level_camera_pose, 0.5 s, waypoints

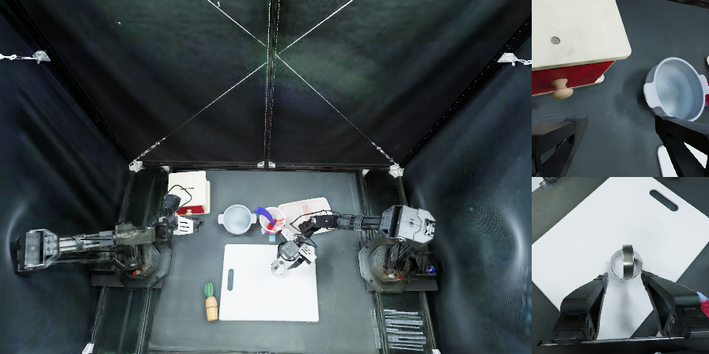R 94 1144 208, -50 71 -50, -70 1 71, 46. L -246 1100 352, 46 75 47, 89 -41 -21, 62. Camera 1212, 2 90 44, 100 -2 0
R524786302450571450430501571046 L438775338546575547589459479062

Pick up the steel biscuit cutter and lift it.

R523786301450570450430501571000 L439775338546575547589459479062
